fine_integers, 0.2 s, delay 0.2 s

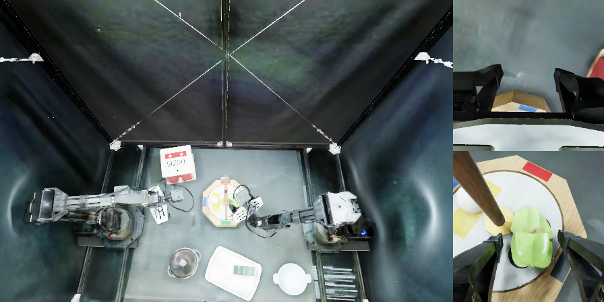R 115 -61 71, 62 45 -65, 58 -81 0, 64. L 51 250 152, 6 -14 -99, 93 37 0, 64. Camera -206 -10 1247, 44 0 -90, 2 -100 1
11507,-6132,7125,-25111,-8003,-11641,6360,5146,24961,15223,16897,24923,-1335,6360

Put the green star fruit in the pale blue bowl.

11669,-5723,7699,-24969,-7889,-11645,5688,5146,24961,15224,16897,24923,-1335,6360
